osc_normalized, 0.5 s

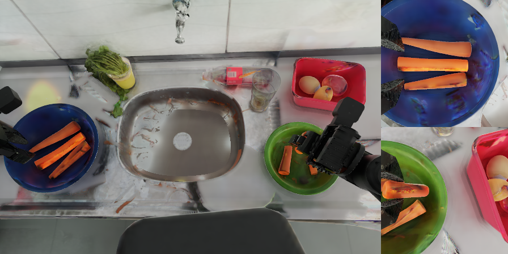R 336 -307 183, 31 -11 -95, -56 -83 -9, 28. L 360 496 236, 0 -10 -100, -81 -58 6, 46. Camera 134 -6 958, 34 3 -94, -5 -100 -5

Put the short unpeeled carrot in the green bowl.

[0.008, -0.029, -0.133, 0.017, 0.014, -0.040, 0.12, 0.000, 0.000, 0.000, 0.000, 0.000, 0.000, 0.03]
